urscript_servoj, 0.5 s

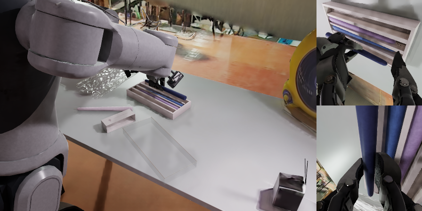R joints -16 -87 -3 -48 126 20 -57, 567 -27 57, 42 -4 -91, -90 9 -42, 17. L joints 14 -65 -5 -52 151 -6 62, 503 82 121, -6 -59 -81, 7 80 -59, 62. Camera -254 -623 665, 66 49 -57, 60 -80 0
servoj([-0.2729, -1.5256, -0.0540, -0.8404, 2.1943, 0.3454, -0.9861]) # right
rq_move(220) # right
servoj([0.2397, -1.1374, -0.0837, -0.9156, 2.6376, -0.1123, 1.0840]) # left
rq_move(125) # left

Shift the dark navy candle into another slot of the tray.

servoj([-0.2788, -1.5892, -0.0689, -0.7014, 2.1739, 0.3778, -0.9154]) # right
rq_move(255) # right
rq_move(127) # left
